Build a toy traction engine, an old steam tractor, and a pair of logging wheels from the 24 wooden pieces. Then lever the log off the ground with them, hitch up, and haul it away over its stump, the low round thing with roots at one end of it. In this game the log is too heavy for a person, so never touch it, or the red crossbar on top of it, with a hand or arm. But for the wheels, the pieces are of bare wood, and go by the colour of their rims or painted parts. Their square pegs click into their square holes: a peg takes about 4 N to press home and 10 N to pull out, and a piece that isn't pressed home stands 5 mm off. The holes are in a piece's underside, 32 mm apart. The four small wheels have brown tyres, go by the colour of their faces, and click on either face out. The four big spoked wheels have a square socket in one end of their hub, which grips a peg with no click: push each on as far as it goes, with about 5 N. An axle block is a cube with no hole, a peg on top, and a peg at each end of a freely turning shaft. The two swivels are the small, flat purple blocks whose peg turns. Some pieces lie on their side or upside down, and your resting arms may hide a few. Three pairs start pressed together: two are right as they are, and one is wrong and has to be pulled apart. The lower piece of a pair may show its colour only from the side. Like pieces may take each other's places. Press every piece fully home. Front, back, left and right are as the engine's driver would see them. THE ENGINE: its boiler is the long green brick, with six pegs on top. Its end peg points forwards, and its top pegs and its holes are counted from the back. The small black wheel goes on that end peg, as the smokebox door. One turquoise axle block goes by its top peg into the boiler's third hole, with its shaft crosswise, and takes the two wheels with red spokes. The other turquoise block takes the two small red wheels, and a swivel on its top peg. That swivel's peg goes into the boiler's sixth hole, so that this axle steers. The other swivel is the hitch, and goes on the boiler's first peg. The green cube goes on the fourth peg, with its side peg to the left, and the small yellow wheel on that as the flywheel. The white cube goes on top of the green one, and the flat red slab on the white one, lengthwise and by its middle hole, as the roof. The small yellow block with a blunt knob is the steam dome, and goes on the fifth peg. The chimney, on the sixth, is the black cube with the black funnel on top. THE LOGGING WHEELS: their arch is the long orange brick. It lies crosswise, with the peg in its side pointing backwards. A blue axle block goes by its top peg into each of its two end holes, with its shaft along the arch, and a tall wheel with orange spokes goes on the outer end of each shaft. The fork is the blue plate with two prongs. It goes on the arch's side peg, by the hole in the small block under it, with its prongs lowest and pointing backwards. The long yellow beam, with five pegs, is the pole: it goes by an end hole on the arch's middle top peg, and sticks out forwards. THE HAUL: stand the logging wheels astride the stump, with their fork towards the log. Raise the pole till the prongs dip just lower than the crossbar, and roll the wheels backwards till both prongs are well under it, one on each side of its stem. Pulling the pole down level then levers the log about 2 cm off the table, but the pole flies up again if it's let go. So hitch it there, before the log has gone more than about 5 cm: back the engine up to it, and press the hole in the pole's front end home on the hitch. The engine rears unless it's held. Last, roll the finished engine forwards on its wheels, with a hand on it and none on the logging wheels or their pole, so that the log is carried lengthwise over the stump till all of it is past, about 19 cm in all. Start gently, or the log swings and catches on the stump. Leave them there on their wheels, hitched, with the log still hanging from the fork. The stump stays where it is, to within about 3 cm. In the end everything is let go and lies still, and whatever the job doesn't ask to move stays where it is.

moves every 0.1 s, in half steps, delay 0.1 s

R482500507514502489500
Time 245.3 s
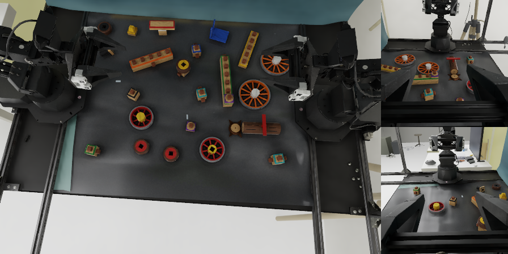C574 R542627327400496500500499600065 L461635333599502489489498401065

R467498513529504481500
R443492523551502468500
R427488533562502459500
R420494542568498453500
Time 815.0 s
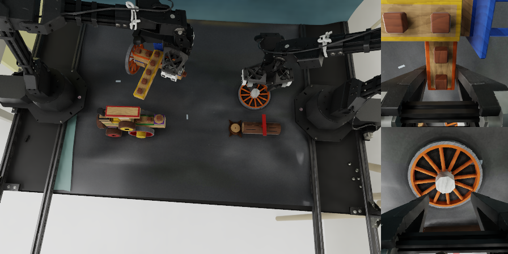C574 R561692341495600501600505500053 L495671349494600508529494595031

R498550498500492500500 L492492502498488500490
R498550498 L496492496
R498540498 L498492496
R498522498 L496494496
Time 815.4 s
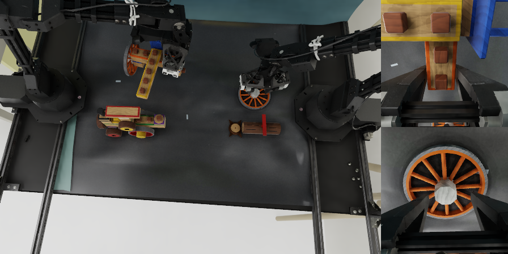C574 R561700341496600501600504503053 L494671350494600507525495597031

R498512498 L496494496
R498504498 L498494496
hold
R500500498500498502460
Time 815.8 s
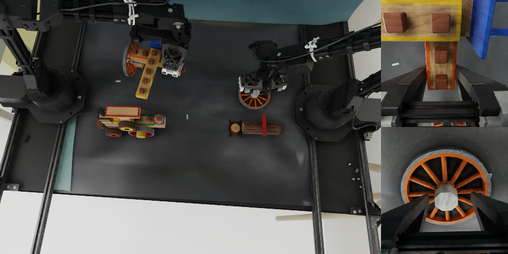C574 R561701342495600501600504503053 L494670350494600506524495597031

R500500498500498502460
R500500498500498502461
R498498498500498502474
R498498498498498500474
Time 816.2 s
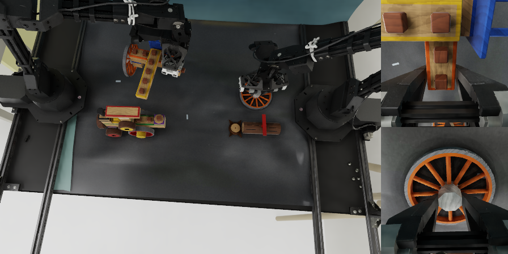C574 R561701341495600501600505503027 L494670350494600506524495597031

R498498498500500500474
hold
hold
R494496502500500502490
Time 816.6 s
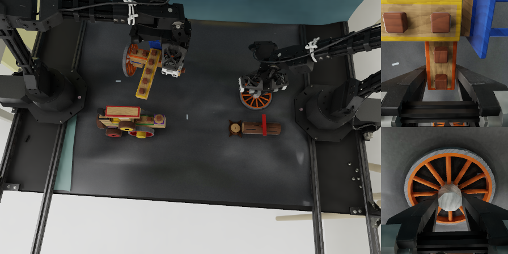C574 R561701341495600501600505504027 L494670350494600506524495597031

R492494506
R482470509502502508490
R473446513505504514490
R427446523512508540490
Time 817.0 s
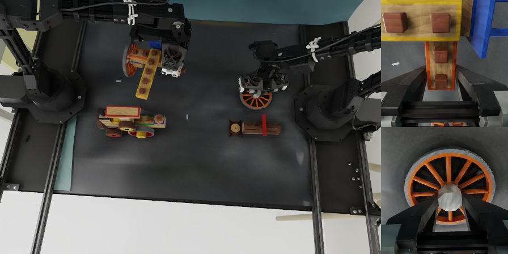C574 R559698341493600502600507504027 L494670350494600506524495597031

R387460531519512561490
R361466536522516579490
R355466532520514585490
R365452526518512589490
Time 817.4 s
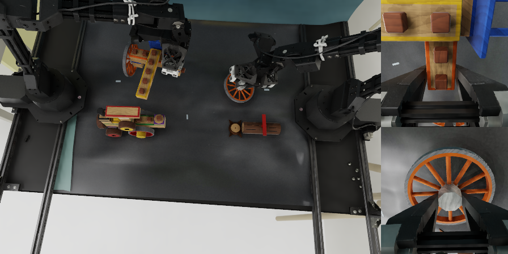C574 R538691347453587514588547498027 L494670350494600506524495597031

R379444521514512589490
R396426513512508590490
R408412506510506590490
R426406499508502590490
